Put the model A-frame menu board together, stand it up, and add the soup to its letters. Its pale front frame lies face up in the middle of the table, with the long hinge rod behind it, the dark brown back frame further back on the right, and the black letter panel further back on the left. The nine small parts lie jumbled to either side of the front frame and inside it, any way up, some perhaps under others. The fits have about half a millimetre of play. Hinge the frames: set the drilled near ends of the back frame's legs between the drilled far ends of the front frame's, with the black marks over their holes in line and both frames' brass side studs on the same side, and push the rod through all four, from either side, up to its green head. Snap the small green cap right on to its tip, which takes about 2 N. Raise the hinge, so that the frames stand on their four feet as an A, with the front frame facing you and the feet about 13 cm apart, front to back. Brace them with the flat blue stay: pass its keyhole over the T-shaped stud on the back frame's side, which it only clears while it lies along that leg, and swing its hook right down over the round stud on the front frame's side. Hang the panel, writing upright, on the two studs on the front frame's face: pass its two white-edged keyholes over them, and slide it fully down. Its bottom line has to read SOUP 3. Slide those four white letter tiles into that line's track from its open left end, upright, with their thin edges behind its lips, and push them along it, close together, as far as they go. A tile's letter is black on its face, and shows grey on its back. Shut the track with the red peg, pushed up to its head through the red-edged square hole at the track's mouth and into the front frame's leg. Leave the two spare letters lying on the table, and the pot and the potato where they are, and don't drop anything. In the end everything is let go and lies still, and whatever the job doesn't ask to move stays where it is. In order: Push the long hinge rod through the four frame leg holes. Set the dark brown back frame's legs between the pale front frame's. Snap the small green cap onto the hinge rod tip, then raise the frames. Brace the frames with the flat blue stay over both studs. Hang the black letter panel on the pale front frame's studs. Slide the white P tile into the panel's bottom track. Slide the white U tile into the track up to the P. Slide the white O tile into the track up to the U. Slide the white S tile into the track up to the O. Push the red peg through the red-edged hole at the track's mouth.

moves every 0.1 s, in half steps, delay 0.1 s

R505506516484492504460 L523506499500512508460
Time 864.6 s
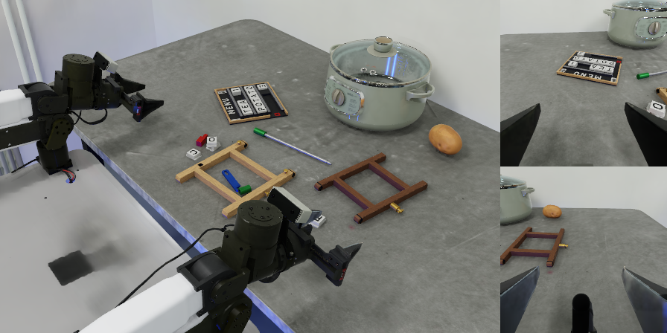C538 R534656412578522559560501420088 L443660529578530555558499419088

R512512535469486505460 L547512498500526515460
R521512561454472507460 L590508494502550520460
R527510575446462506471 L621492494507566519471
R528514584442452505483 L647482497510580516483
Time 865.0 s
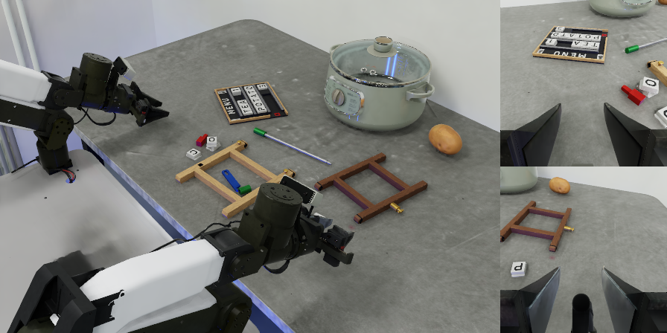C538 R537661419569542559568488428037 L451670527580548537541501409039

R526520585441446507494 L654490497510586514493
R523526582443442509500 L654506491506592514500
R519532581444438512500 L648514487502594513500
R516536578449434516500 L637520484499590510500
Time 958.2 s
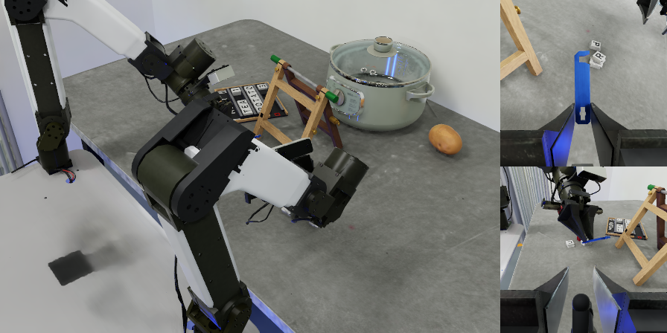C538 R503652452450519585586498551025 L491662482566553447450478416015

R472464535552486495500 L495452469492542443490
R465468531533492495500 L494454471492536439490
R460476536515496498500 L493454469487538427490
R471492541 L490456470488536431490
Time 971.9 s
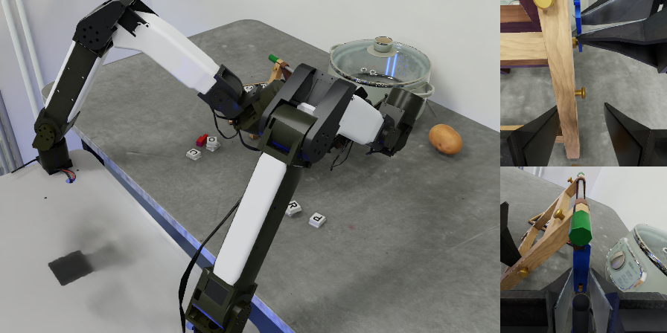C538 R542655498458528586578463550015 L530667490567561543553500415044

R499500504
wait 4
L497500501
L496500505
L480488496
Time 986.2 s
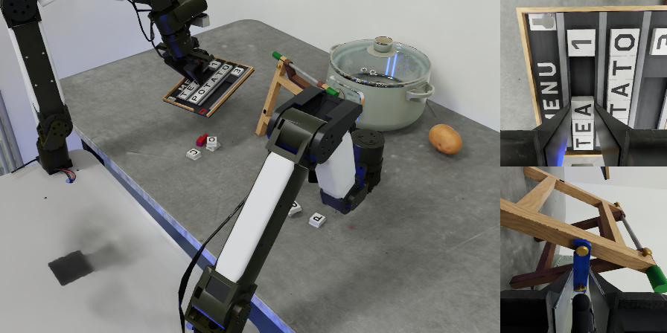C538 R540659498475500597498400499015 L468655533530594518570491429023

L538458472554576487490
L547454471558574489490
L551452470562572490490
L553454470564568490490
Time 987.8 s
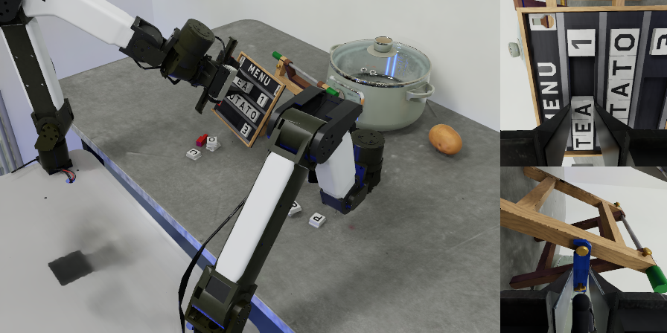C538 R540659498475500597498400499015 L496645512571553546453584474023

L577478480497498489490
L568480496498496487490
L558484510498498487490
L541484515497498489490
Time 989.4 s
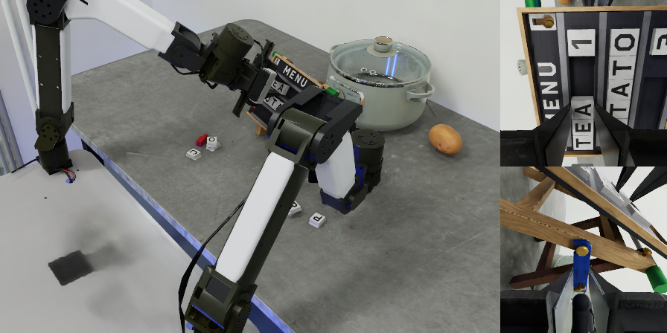C538 R540659498475500597498400499015 L516646510573551546456586475023

hold
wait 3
L501504503
L503508503
L503508503
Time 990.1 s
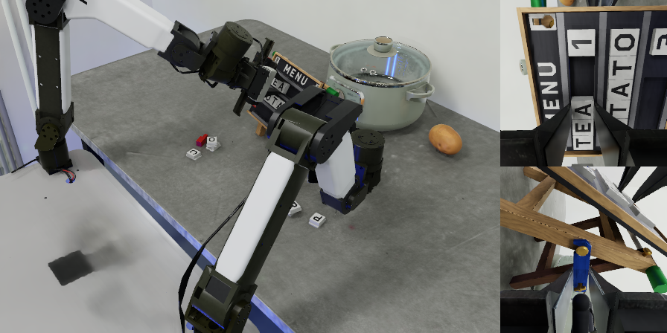C538 R540659498475500597498400499015 L516645511573550546457587474023

L502510501500498500490
L500510500
L500510500
L501510503
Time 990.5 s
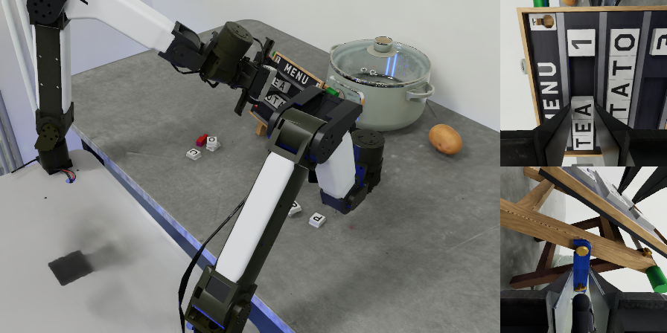C538 R540659498475500597498400499015 L516645511574549546458587473023

L501510503
L503508503
L505506506
L503508505
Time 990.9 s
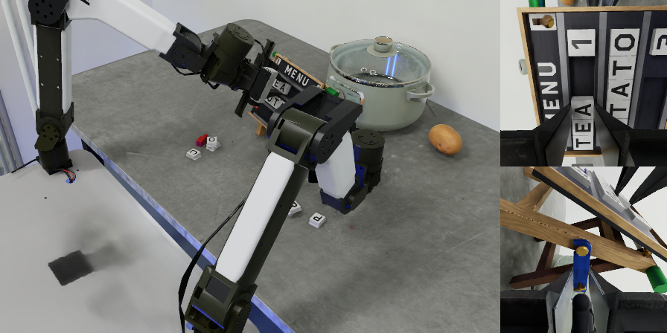C538 R540659498475500597498400499015 L517646511574550546458587473023

L501506503
L500506500
L500512500
L498514499
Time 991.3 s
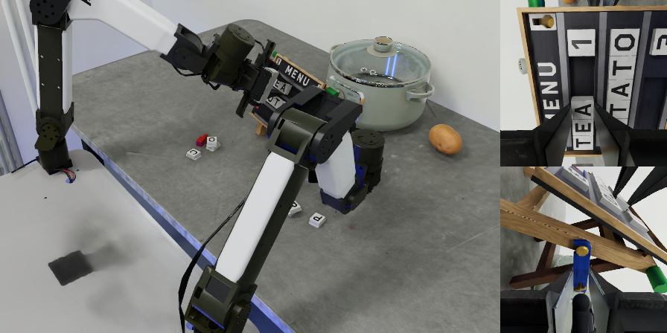C538 R540659498475500597498400499015 L517646511574549546459587473023

L498516499
L498514499
L500510500502500501490
L502510501
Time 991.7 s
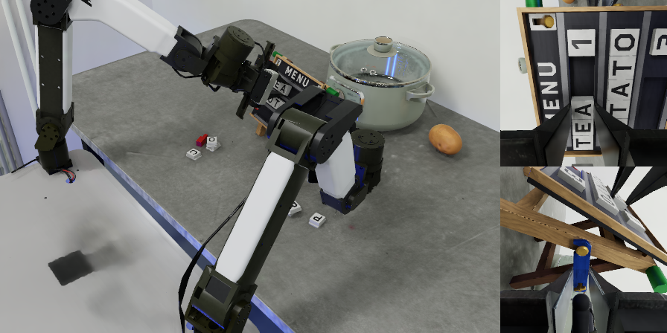C538 R540659498475500597498400499015 L517647512574549547459587473023

L502508501
L501508498
L500508500
L500508500
L500508500
L501508498
L501508498
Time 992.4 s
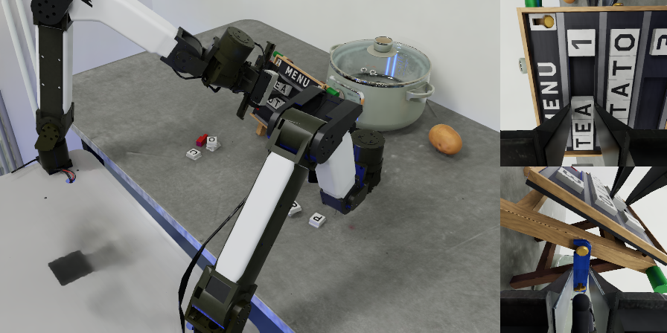C538 R540659498475500597498400499015 L517647512574548547460588474023

L500506500
L498506499
L498506499
L498506499
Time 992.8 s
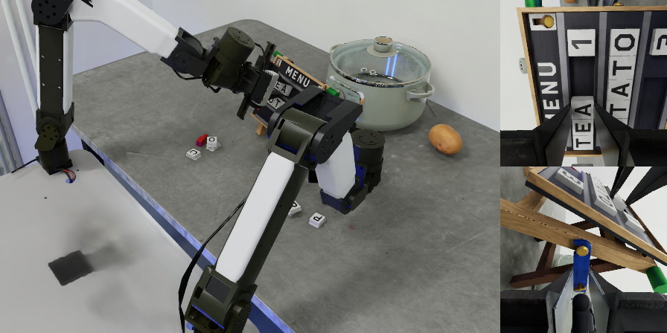C538 R540659498475500597498400499015 L517647512574548547460588474023

L498506499
L498504499
L498504499
L499504497
L499504497
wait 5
L502504501503502497490
L504504501504502493490
L505504504507502492490
L507504504507502492490
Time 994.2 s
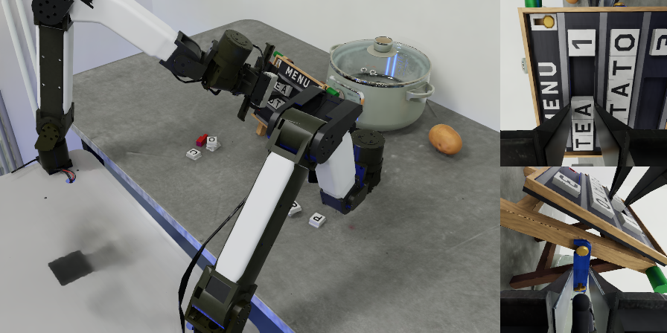C538 R540659498475500597498400499015 L518647512576545548463589476023

L507504504507502492490
L508504502506502494490
L510504503507502492490
L510504501507502490490
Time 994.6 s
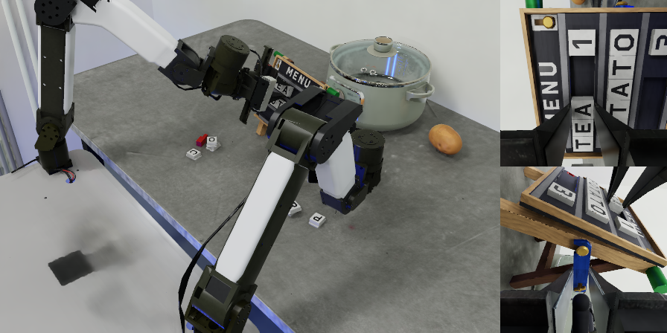C538 R540659498475500597498400499015 L518648512578539549467592479023

L510502501507502492490
L509502499504502495490
L507502498
L505502497
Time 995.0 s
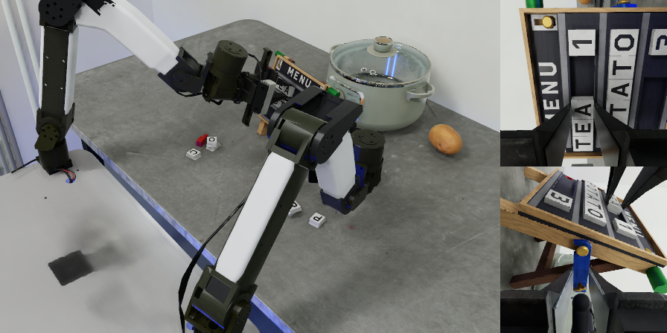C538 R540659498476500597498400499015 L519648513580534550471594482023

L505502497
L504502499
L504502499
L505502497
L505502497
L505502497
L505502497
L505502497
L504502499
L504502499
L505502497
L505500497
L503500499
L503500499
L503498499
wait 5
L504500499500504500490
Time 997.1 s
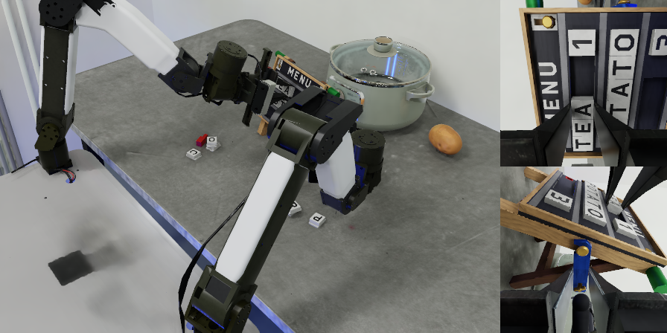C538 R540659498476500597498400499015 L519648513580534549471594482023

L504500501
L504502501500506500490
L506502502499506497490
L506502500499508497490
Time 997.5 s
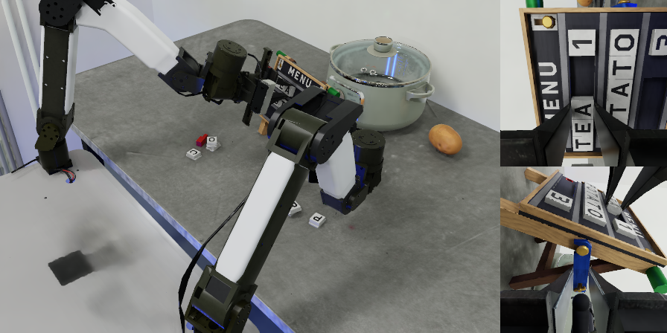C538 R540659498476500597498400499015 L520648513581534548471594482023

L506502500
L504502499
L503502499
L503502499
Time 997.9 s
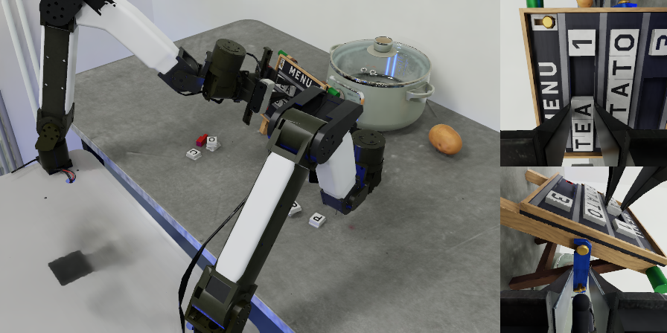C538 R541659498476500597498400499015 L520648513582533546471594483023

L503502497
L503502499
L503502499
L503502499
L503502499
L503502497
L503502497
L503502499
L503502499
L503502497
L503502499
hold
L503500497
hold
L503500499
L501500496500500500490
L501498498
L503498499
hold
L502500501499502502490
hold
L504500499
L504500499500506500490
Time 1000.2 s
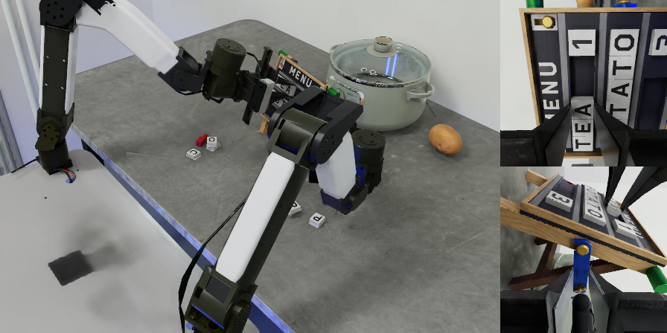C538 R541659498476500597498400499015 L520648514582534546471594483023

L504500499
L504500499
L503500497
L503500497
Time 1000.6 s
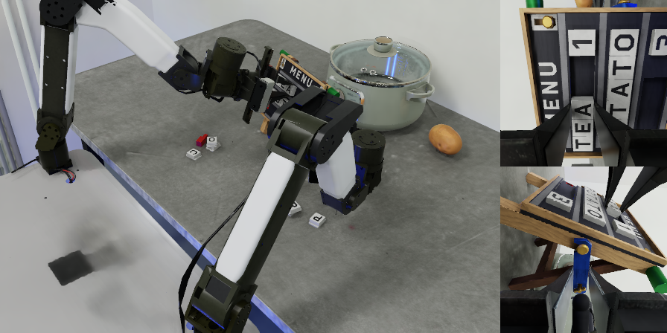C538 R540659498476500597498400499015 L520648514583534545470594483023

L503498497
L503500497
hold
L503498497
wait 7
R500502500
R500504500
R500506500
R500506500 L503498499
R500508500 L504498499
R500508500 L504498499
R500508500 L505496497500504500490
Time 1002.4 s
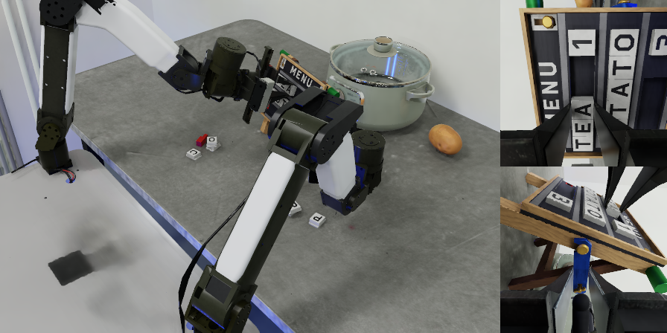C538 R540659498476499597498400499015 L520648514583534544470594484023

R500508500 L504496499
R500508500 L504496499
R500508500 L505496497
R500506500 L505496497
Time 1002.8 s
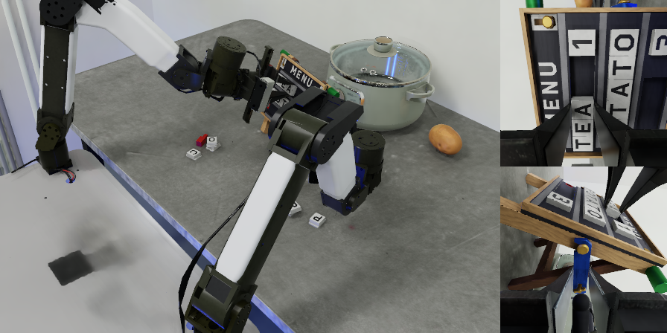C538 R540659498476499597498400498015 L520648514583534544470594484023

R500506500 L505496497
R500506500 L505496497
R500506500 L505496497
R500506500 L505496497
R500506500 L505496497
R500504500 L505496497
R500504500 L505496497
R500504500 L503496497
R500504500 L503496497
R500504500 L505496497
R500504500 L505496497
R500504500 L503496497
R500504500 L503496497
R500504500 L501496496502500501490
R500504500 L501496498
R500504500 L497496501502498501490
R500504500 L497496503
R500504500 L497496503
R500504500 L497496503
R500504500 L497496503
R500504500 L496498505
R502504501 L499498504
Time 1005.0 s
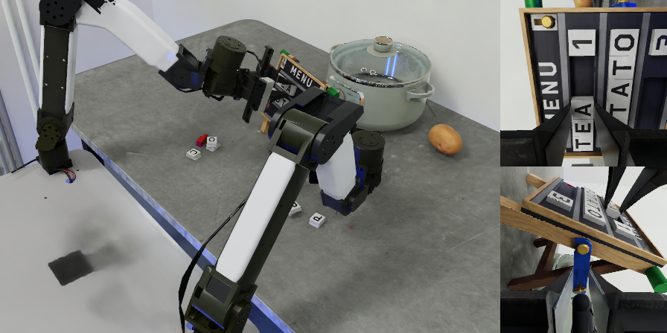C538 R540659498475499597497400498015 L520648514583535544469594484023

R502504501 L499496504
R503504499 L499496504
L499498504
L499498504
hold
L499498504
L499498504
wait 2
R502504501 L499496502
R503504499 L500496500
R503504499 L502496501
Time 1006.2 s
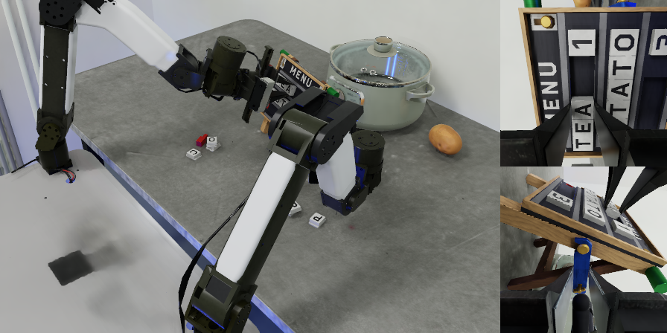C538 R540659498475499597497400498015 L520648514582535544469594484023

R503504499 L502494501
R503504499 L502494501
R503504499 L502494501
R504504499 L503492499
R504504499 L504492499
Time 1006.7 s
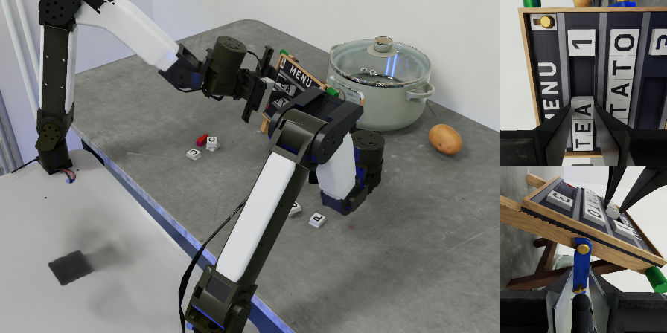C538 R540659498475499597497400498015 L520648514582535545468594484023

R504504499 L504494499
R503504499 L503494499
R503504499 L503494499
R504504499 L503494499
R504504499 L503494497
R503504499 L503494499
R503504499 L503494499
R504504499 L503494499
R504504499 L503496499
R504504499 L503496499
R504504499 L502496501
R504504499
R504504499
R504504499 L503496499
R504502499
R504504499
R504504499 L503498499
R504504499
R504504499 L504500501499502497490
R504502499 L504500501
R504502499 L505500497499504497490
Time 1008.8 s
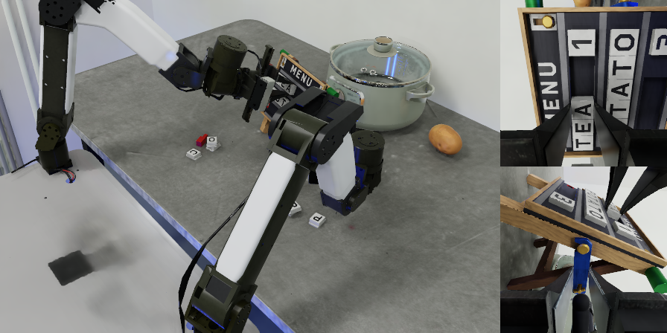C538 R540659498475499597497400498015 L520648514582535544469594484023

R504504499 L505502497498506499490
R504504499 L505504497498506499490
R504502499 L505504497498506499490
R504502499 L504504501
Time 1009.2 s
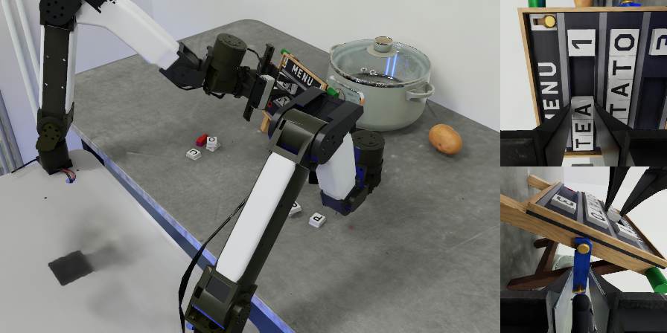C538 R540659498475499597496400498015 L521648515584535542469594484023

R504504499 L502504501500504500490
R504504499 L501504503
R504502499 L503506499
R504502499 L502504494
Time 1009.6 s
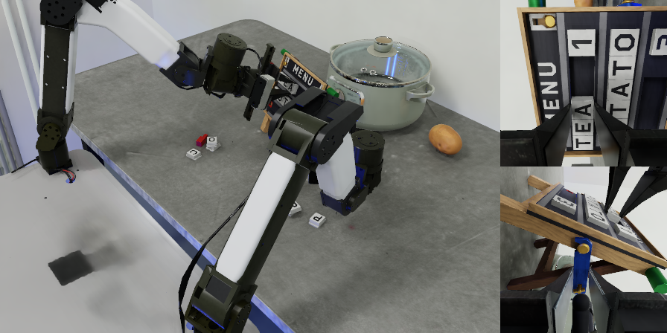C538 R540659498475499597496400498015 L521648515584535541469594484023

R504504499 L502504494
R504504499 L501504496
R504502499 L501504496
R504504499 L501504496
R504504499
R504504499
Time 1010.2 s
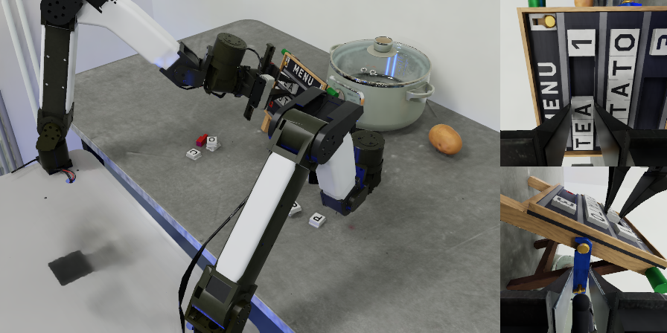C538 R540659498475499597496400498015 L521648515585535540469594484023

R504502499
R504502499
R504504499
R504504499
R504504499
R504504499
R504502499 L498506499
R504504499 L498508499
R504504499 L496512501501500503490
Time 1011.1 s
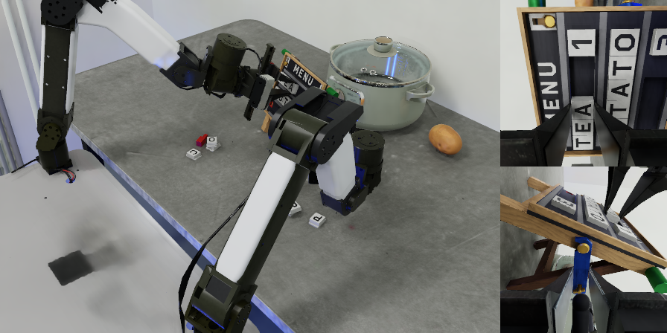C538 R540659498475499597496400498015 L521648515585534540469594484023

R504504499 L496514501
R504504499 L494518498
R504504499 L492522498
R504504499 L492526500
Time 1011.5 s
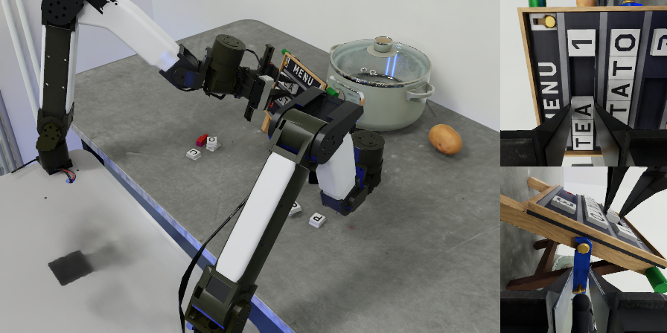C538 R540659498475499597496400497015 L521648515585533540471594485023

R504504499 L492528500500500506490
R504504499 L492528500500500506490
R504504499 L492528500501500509490
R504504499 L492528498501500511490
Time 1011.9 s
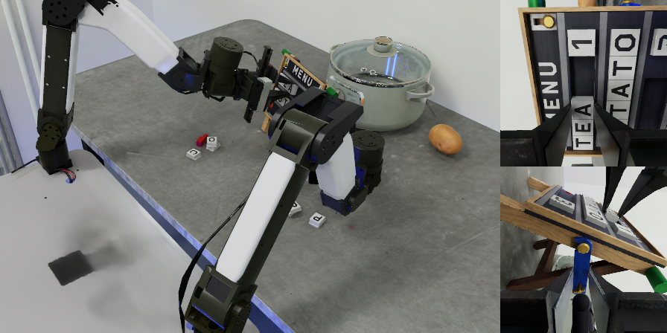C538 R540659498475498597496400497015 L521648515586531540473595485023

R504504499 L492528500499500510490
R504504499 L492528500499500510490
R504504499 L492528500501500511490
R504504499 L492528500501500511490
R504504499 L492526498499500510490
R504504499 L494522500500500508490
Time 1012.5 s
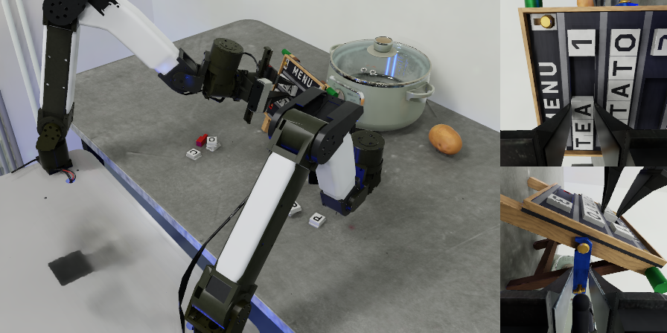C538 R540659498475498597496400497015 L521649515586531540472595485023

R504504499 L494522500500500508490
R504504499 L494520498500500508490
R504504499 L496512499
R504504499 L497508501
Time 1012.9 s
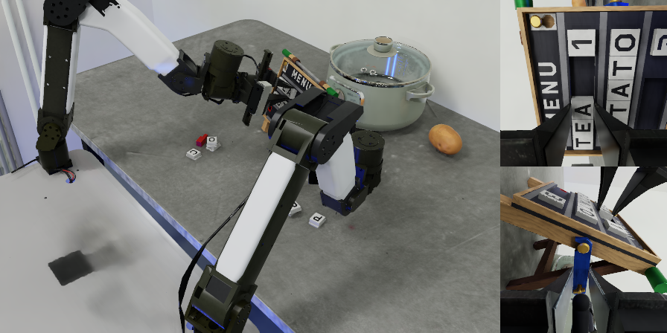C538 R540659498475498597496400497015 L521651515585533540470594485023

R504504499 L498506499
R504504499 L498504499
R504504499 L498504499
R504504499 L498506499
R504504499 L498504499
R504502501 L498504499
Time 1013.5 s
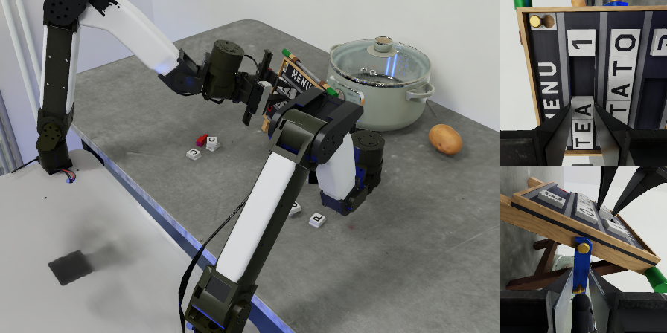C538 R540659498475498597496400497015 L521651515585534541470594485023

R504504501 L498504499
R504504499
R504504499
R504502499 L497504497500496500490
R504500499 L494502494500490500490
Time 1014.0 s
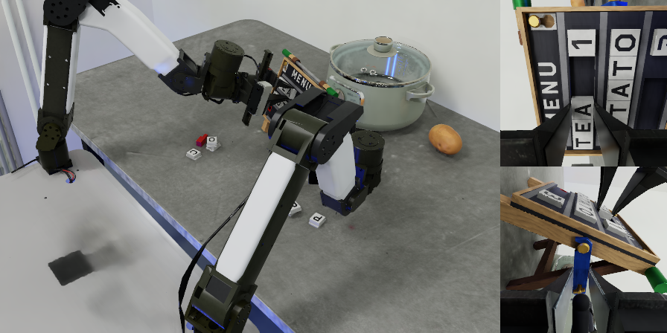C538 R540659498475498597496400497015 L520651515585534541470594485023

R504500501 L490502491498486499490
R506500500 L491504489498486499490
R508500500 L491504487498488499490
R510500501497506503490 L492504485496488499490
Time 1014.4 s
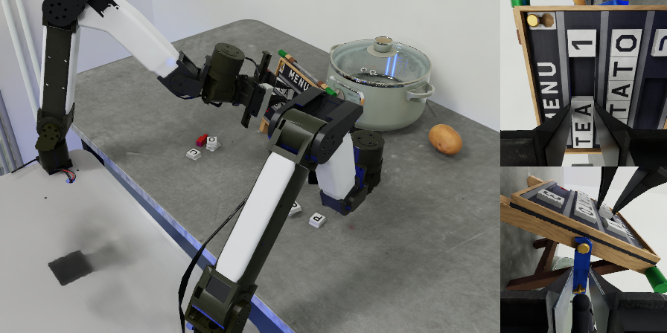C538 R539659498474499596496400497015 L519651514582534547470594484023

R510500501497506503490 L495504484496488499490
R514502502499508504490 L495504484496488499490
R515500500499508502490 L496504484494492498490
R515500500499508502490 L498502485495494496490
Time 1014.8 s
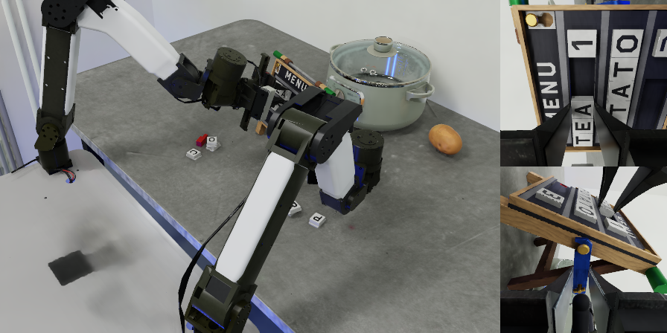C538 R538659498472499596496400498015 L517651513577534554471594482023

R515500500499508502490 L502502488495498496490
R516500501499508502490 L504504489
R516500501499508502490 L504502489495502496490
R515500500499506502490 L504502489495502496490
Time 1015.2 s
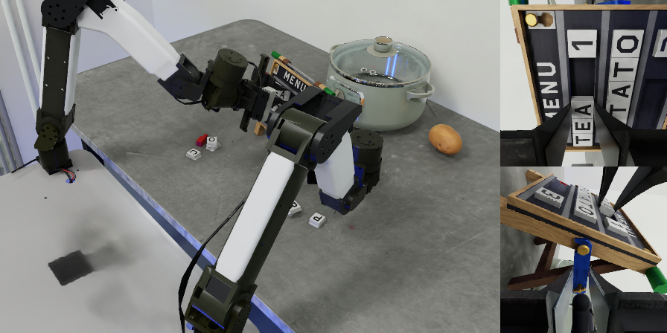C538 R538659498472499596496400498015 L517651513575534556471594482023

R513500500 L504504489495502496490
R512500502 L504502489
R510500501 L503502490
R508500500 L503502490
